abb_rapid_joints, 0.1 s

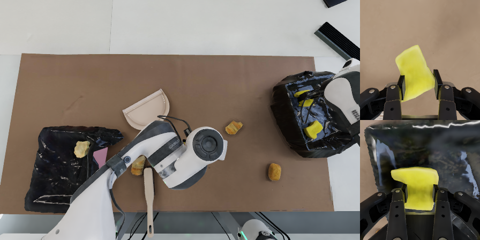R joints -9 27 -7 -88 3 116 -26, 672 -570 115, 0 -2 -100, 20 -98 2, 40. L joints -26 24 -27 -97 11 119 6, 464 -67 98, -2 -2 -100, -85 -53 2, 41. Camera 474 6 761, 14 -2 -99, 0 -100 2
T_ROB_R: MoveAbsJ [-9.1,27.4,-7.3,-88.0,2.7,115.7,-26.1], vmax, fine, tool0;
T_ROB_R: g_MoveTo 40.0;
T_ROB_L: MoveAbsJ [-26.4,23.7,-26.5,-96.8,11.4,119.3,5.9], vmax, fine, tool0;
T_ROB_L: g_MoveTo 40.9;

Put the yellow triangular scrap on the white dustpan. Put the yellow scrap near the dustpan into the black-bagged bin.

T_ROB_R: MoveAbsJ [-9.0,28.3,-7.4,-86.7,3.7,115.6,-27.7], vmax, fine, tool0;
T_ROB_R: g_MoveTo 0.1;
T_ROB_L: MoveAbsJ [-28.5,29.9,-24.5,-95.0,15.3,122.9,2.4], vmax, fine, tool0;
T_ROB_L: g_MoveTo 0.9;
